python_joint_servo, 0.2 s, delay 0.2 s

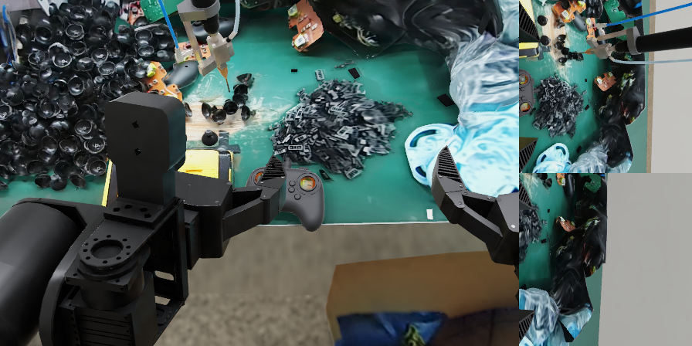R joints 1 -8 -8 -157 -18 77 3, 474 -216 205, 95 17 -25, 17 -98 -1, 94. L joints -54 47 -49 -140 117 29 83, 444 55 225, 79 -27 -55, -24 -96 11, 94. Camera 180 1 710, 44 5 -90, 2 -100 -4
right.servo_j([0.014, -0.136, -0.143, -2.745, -0.321, 1.339, 0.046])
right.gripper.move(0.094)
left.servo_j([-0.946, 0.824, -0.859, -2.449, 2.042, 0.503, 1.452])
left.gripper.move(0.094)

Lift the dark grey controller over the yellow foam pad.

left.servo_j([-1.523, 0.886, -1.494, -2.342, 2.401, 0.032, 1.570])
